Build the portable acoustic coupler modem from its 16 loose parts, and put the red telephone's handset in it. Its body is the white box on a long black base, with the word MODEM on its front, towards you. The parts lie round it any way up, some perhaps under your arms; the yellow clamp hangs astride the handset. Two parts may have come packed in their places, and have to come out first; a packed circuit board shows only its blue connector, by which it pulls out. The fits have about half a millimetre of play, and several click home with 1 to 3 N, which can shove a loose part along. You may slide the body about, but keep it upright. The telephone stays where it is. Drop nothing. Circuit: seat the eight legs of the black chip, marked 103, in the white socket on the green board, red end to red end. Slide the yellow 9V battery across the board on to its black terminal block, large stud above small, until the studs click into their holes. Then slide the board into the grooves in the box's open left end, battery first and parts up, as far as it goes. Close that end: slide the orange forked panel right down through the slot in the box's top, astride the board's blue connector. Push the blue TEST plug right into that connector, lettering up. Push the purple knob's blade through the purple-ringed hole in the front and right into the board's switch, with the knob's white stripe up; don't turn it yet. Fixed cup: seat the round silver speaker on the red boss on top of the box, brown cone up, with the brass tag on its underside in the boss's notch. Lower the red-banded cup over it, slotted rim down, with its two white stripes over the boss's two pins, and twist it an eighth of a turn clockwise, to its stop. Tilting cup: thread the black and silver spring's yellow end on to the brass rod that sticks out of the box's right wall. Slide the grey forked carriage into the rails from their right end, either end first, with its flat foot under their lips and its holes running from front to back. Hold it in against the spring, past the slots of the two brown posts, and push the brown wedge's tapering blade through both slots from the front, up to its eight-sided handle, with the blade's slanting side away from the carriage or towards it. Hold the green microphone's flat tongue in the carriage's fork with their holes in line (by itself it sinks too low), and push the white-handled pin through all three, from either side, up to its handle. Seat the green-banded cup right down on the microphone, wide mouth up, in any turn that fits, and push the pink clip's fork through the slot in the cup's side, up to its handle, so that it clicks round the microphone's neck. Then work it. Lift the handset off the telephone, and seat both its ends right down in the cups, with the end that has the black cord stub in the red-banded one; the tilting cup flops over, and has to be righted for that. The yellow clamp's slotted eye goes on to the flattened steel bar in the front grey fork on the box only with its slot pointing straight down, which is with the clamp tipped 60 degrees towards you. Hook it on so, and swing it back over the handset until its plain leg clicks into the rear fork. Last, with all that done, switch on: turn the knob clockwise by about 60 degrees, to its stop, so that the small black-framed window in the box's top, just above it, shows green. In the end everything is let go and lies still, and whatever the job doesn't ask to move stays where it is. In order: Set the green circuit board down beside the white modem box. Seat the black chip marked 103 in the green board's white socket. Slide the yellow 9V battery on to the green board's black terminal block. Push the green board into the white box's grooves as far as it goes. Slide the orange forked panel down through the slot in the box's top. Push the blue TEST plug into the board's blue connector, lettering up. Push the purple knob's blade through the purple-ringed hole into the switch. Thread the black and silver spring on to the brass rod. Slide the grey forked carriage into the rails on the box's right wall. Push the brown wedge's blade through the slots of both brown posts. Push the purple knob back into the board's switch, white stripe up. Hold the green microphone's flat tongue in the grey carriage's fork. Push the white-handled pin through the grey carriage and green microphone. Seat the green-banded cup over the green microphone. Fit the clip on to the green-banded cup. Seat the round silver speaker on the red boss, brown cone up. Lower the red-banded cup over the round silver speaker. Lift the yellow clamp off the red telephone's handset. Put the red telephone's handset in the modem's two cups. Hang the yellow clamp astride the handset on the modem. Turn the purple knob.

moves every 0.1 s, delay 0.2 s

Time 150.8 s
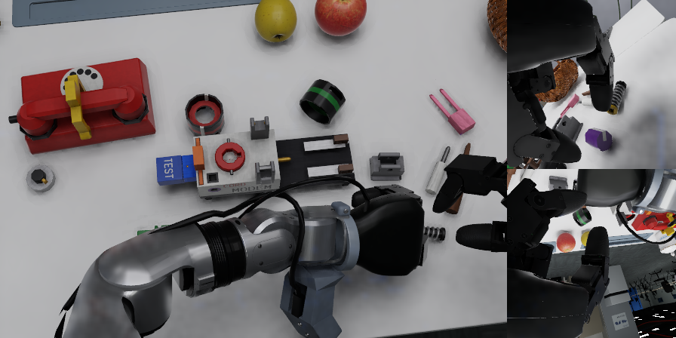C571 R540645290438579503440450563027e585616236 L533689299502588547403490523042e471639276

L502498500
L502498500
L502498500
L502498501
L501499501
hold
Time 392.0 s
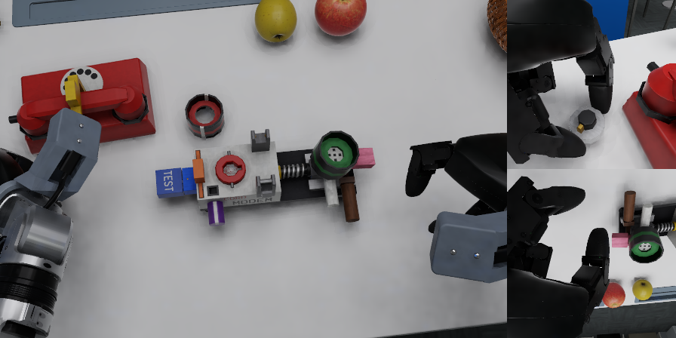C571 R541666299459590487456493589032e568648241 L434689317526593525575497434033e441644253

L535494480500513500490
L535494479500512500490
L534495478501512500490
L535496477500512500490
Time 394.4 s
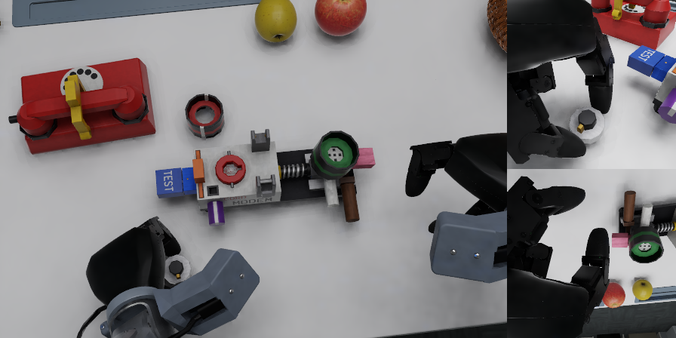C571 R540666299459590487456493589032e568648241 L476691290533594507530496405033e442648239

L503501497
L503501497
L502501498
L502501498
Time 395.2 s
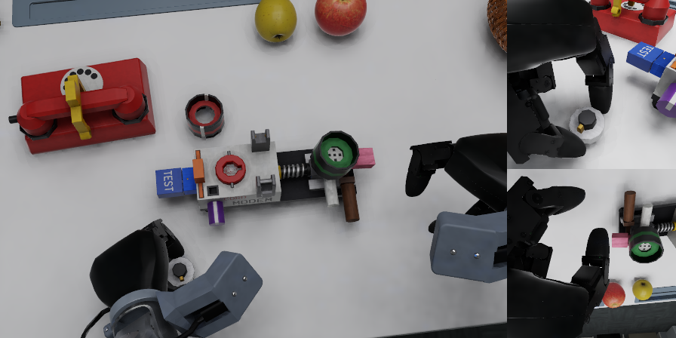C571 R540666299459590487456493589032e568648241 L477691289534594507530496405033e443649238

L500503500
L500505500
L500506500
L500506500
L500506500
L500504500
L500502500
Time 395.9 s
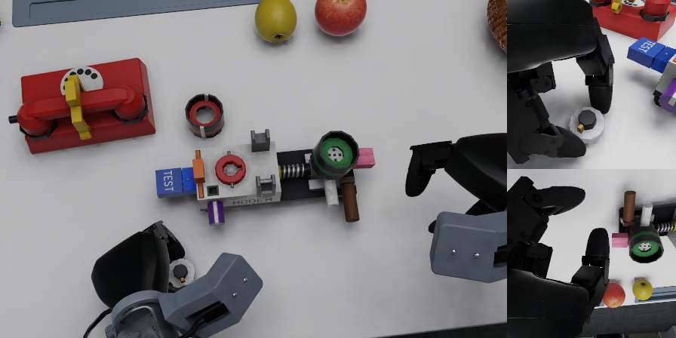C571 R540666299459590487456493589032e568648241 L477693289534594507530496405033e443649238

hold
hold
R500486494500501500520 L500500500501500500520
R500473487500501500520 L500500500500500500520
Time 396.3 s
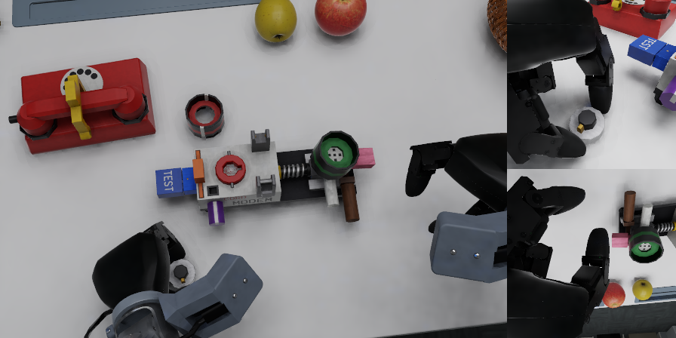C571 R540666299459590487456493589032e568647240 L477693289534594507530496405033e443649238

R499470487500500500517 L500500500500500500515
R499467487500500501511 L500500500499500500511
R500465485500500501508 L500500500500500500508
R500469487501500501506 L500500500500500500506
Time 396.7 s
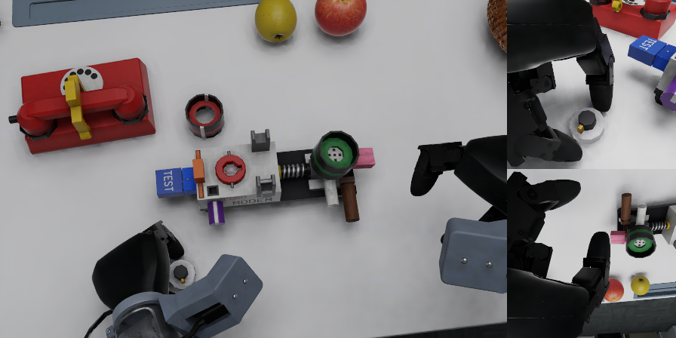C571 R541656295460590486456494589046e570646239 L477693289534594507530496405042e443649238

R500469486500501501506 L500494500500501499506
R500467485499501501505 L499488500500500500505
R500470487500501500505 L499487500500500500505
R500467485500501501505 L491477501501503500505
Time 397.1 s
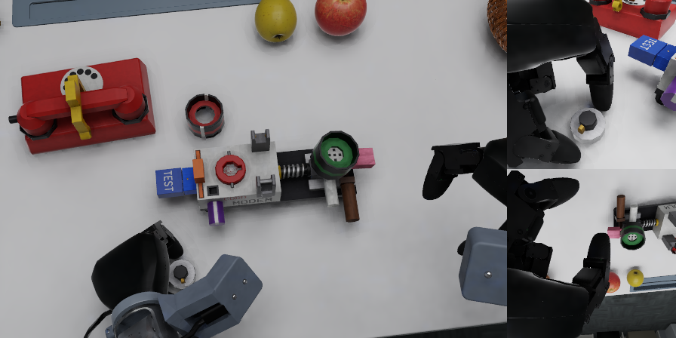C571 R541646290460591487456494589048e572644240 L477692289534594507530496405043e442648238

R500462482 L483468502503506500505
R500471487 L476463504504507500505
R500487493 L477465505504507499505
R501499499498501502500 L478471505503506499505
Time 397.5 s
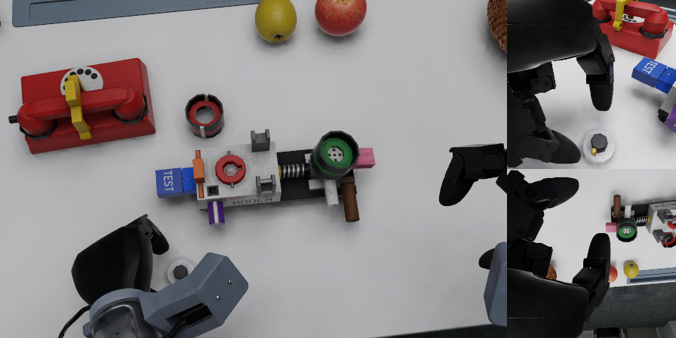C571 R541634285461591488455493589048e575641244 L470682289532594507524499403043e435640237

R502500501 L476472506504506498505
R502500501 L472472508504505498505
R502500502 L472473509504505499500
R502500502e504495496 L471475512505504499500
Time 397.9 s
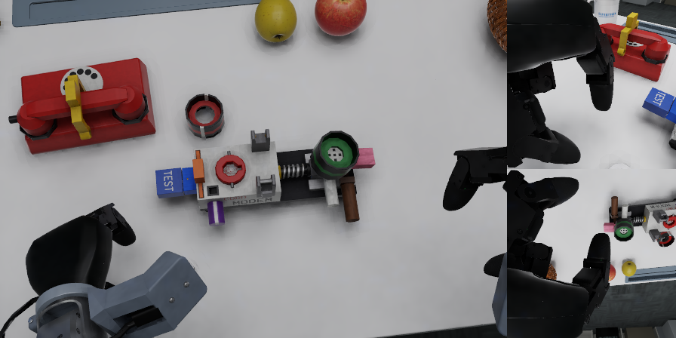C571 R541633284460591487455493589048e576639245 L461675288533594506518500402044e429630234

Re504495496 L469478512505504499500
L468479513505503499500
L479482513505502499500
L481486513505501499500
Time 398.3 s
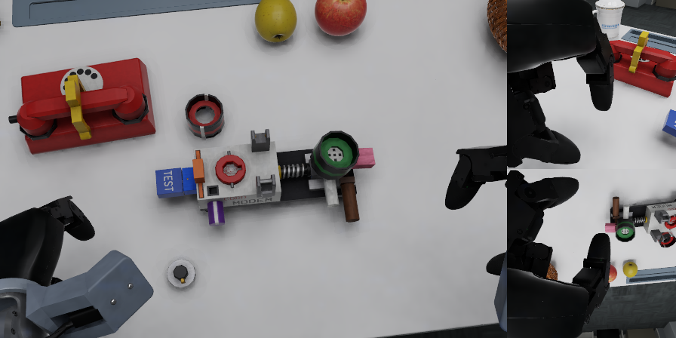C571 R541633284459590486456493589048e577638244 L450669289534594505512501401044e425617230

L481491510504501500500
L479494508
L482494508503500501500
L484494507503500502500
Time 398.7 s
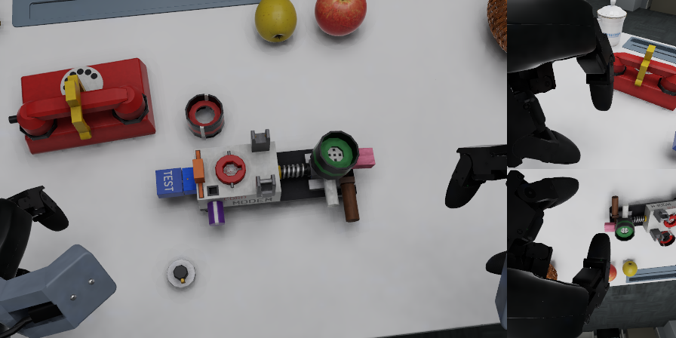C571 R541633285459590487456493589048e577639244 L446667291535593507511503401044e425613229

L485495506
L486495506
L487495506
L487495506502500501500
